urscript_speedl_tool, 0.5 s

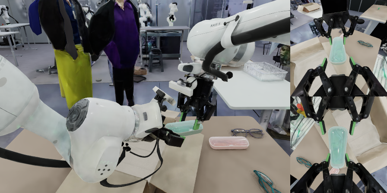R 147 380 560, -24 95 -20, -62 1 78, 56. L 84 382 509, 65 54 53, 63 0 -78, 84. Camera 565, -1 44 90, 100 2 0

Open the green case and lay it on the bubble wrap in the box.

speedl(in_tool([0.000, 0.001, 0.000, 0.04, 0.00, 0.00]), a=5) # right
rq_move(129) # right
speedl(in_tool([-0.001, 0.001, 0.006, -0.01, 0.01, -0.01]), a=5) # left
rq_move(139) # left
